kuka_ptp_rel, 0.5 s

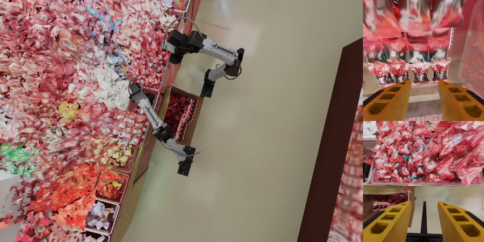R joints -1 70 81 -72 -1 -2, 276 -302 260, 49 2 -87, 3 -100 0, 40. L joints -40 148 146 -89 10 -39, 358 -30 66, -12 -11 -99, 0 -99 12, 40. Camera 95 114 1182, 2 -7 -100, -96 -29 0

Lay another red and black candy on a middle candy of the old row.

R: GRIP(39.5)
L: PTP_REL {A1 -3.39, A2 -21.78, A3 -21.81, A4 15.92, A5 -11.48, A6 -0.97}
L: GRIP(39.3)
